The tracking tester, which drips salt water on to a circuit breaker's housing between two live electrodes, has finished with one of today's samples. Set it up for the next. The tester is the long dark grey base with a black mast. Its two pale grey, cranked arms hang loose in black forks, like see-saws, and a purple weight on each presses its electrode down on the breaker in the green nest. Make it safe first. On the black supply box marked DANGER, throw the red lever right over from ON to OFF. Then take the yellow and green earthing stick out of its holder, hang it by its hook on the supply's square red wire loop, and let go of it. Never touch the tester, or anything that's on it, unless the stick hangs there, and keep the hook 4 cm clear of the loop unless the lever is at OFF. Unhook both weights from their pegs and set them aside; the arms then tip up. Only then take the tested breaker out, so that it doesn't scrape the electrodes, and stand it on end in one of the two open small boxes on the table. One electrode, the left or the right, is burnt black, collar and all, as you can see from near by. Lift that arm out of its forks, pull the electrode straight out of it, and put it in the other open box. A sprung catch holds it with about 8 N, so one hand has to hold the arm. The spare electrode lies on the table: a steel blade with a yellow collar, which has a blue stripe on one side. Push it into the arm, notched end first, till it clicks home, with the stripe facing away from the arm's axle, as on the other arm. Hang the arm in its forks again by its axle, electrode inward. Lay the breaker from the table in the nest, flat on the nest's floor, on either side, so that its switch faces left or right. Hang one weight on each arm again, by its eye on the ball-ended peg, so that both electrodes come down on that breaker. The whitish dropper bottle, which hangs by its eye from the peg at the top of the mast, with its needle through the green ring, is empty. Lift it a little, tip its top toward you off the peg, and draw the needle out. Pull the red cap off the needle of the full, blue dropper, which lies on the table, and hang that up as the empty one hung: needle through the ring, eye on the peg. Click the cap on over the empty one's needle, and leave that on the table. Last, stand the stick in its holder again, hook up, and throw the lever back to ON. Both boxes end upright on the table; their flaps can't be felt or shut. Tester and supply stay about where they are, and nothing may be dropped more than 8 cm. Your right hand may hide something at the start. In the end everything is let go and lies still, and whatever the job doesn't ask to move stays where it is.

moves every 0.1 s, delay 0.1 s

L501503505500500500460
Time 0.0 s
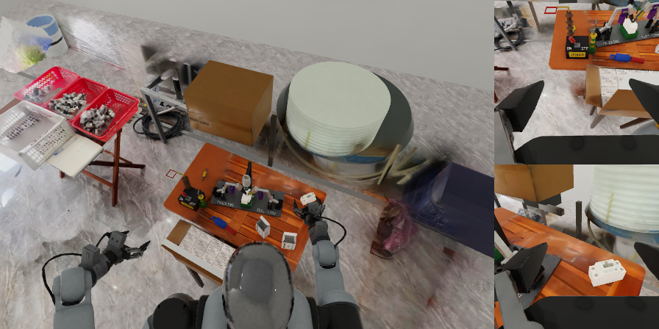C555 R562797417488527596599498513099e573792255 L395764357533560573591499459098e396735217

L502506510501500500460
L502508513501500499460e489484505
L501508513501500499460e487478505
L500510511500500500472
L501509511500500500484
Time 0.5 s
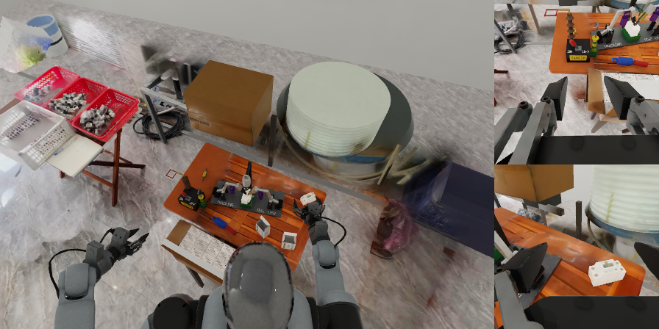C555 R562797417488527596599498513099e573792255 L396767362534558574591499459040e392730219

L502508512501500500495
L501507513e489486508
L501507512e487483509
L501509511500500499500
L501509512
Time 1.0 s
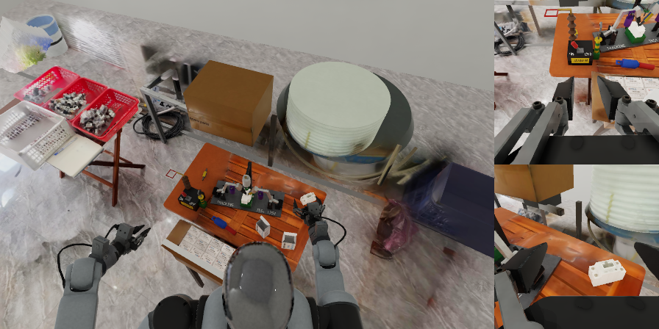C555 R562797417488527596599498513099e573792255 L397771368534557574591500458030e387727223

L500509512
L501507513501500500500
L501507513e490493511
L501508513501500499500e490492512
L501509511
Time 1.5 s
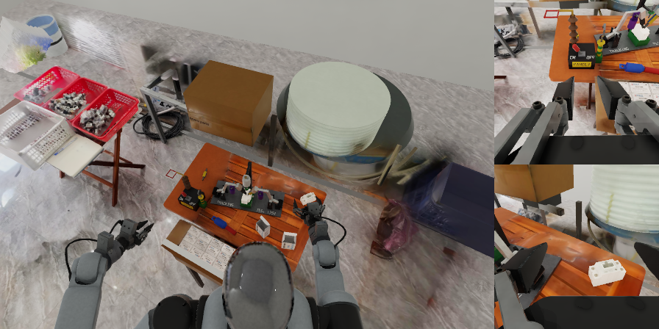C555 R562797417488527596599498513099e573792255 L398775375535556575591499458030e383726229

L500509511501500500500
L501507513
L500508513
L501507513501500499500
L501508513
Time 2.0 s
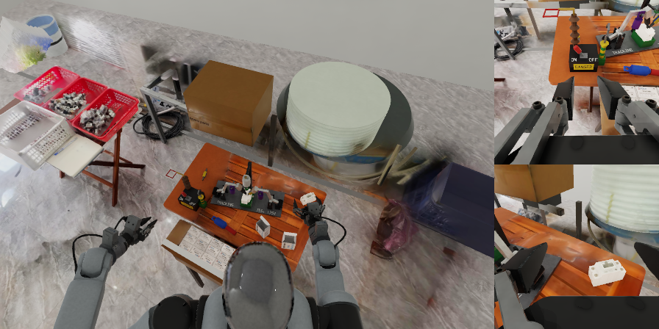C555 R562797417488527596599498513099e573792255 L399779380536555576591500458030e378725235

L500509512
L500507513501500500500
L500507513
L500508512501500499500
L501508512
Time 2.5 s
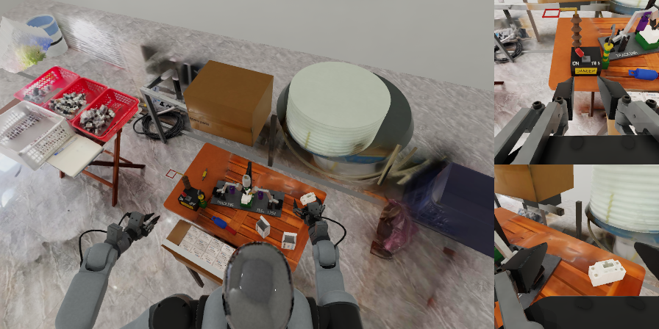C555 R562797417488527596599498513099e573792255 L400782386536553576590500457030e375725241

L500508513501500500500
L501507513
L500508513501500500500
L500508513
L500508513501499499500
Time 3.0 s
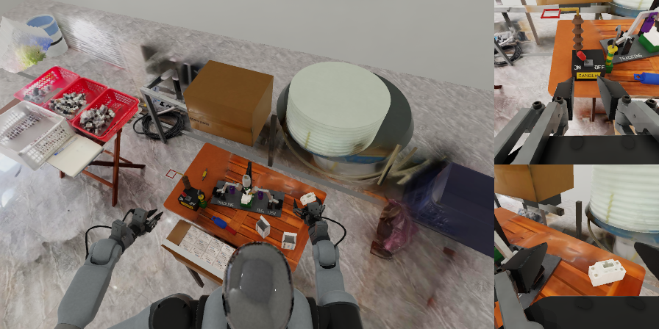C555 R562797417488527596599498513099e573792255 L401786392537552577590500457030e372724248

L500507512
L500508511
L500508513501500500500
L500508513
L499509513501500500500
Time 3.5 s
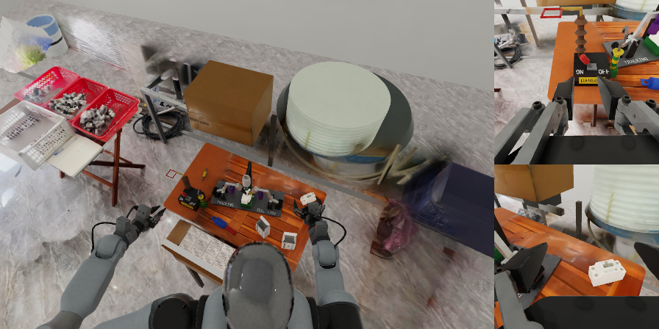C555 R562797417488527596599498513099e573792255 L402790399538550578590499457030e368722257

L500508513
L500509513
L500508513501500500500
L499507512
L498509511
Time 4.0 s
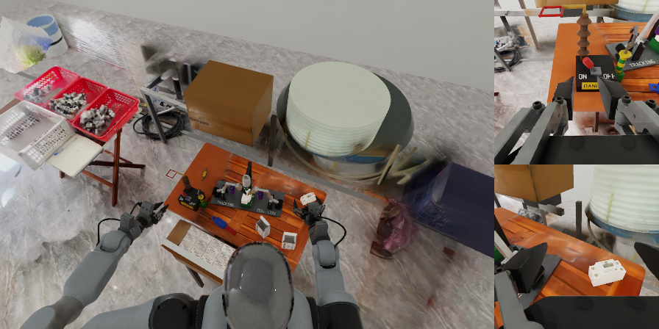C555 R562797417488527596599498513099e573792255 L403794405539548579590500456030e366719267

L499508513501499500500
L500508513
L500510511501500500500
L500510512
L499511512
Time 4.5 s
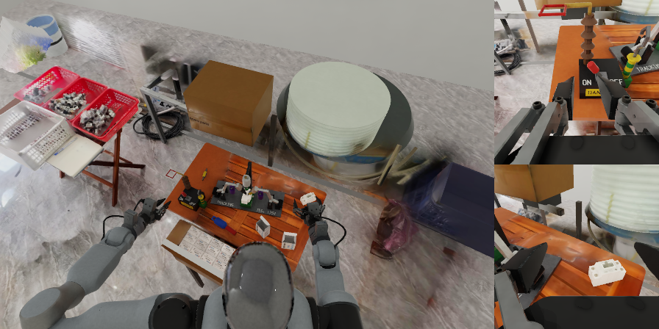C555 R562797417488527596599498513099e573792255 L404797412539546580590500456030e364714277

L499509512500500500500
L499509511
L497507506
L498506505501500500500
L499506507
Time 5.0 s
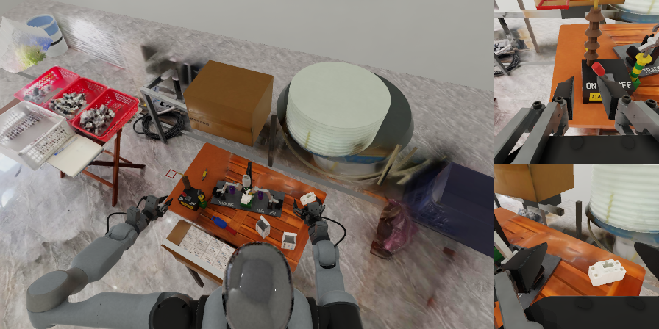C555 R562797417488527596599498513099e573792255 L405800417539545580590500456030e365711288

L500508508
L499506508
L498506507
L498506506
L499505506501499500500
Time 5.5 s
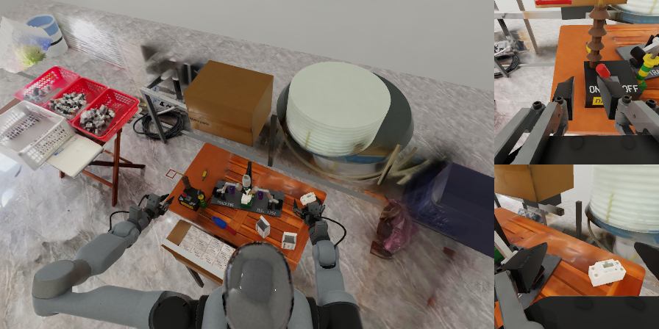C555 R562797417488527596599498513099e573792255 L405803421540545580590500456030e366710295

L499504505
L499504504
L499503505
L499503505
L499503505
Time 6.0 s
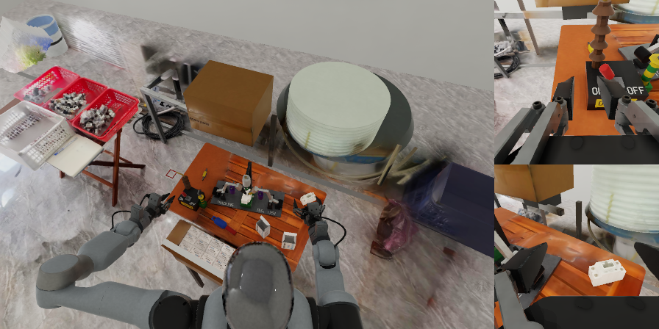C555 R562797417488527596599498513099e573792255 L406805423539544581590500456030e366709299

L499502505
L500502505501500500500
L499502506
L499504505
L499502505
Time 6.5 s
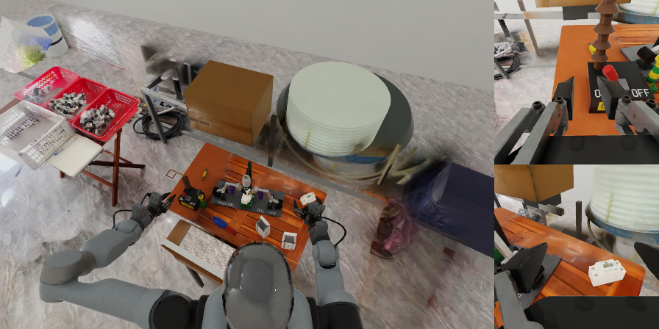C555 R562797417488527596599498513099e573792255 L406806425539543581590500456030e367710303

L500502505
L500501504
hold
hold
hold
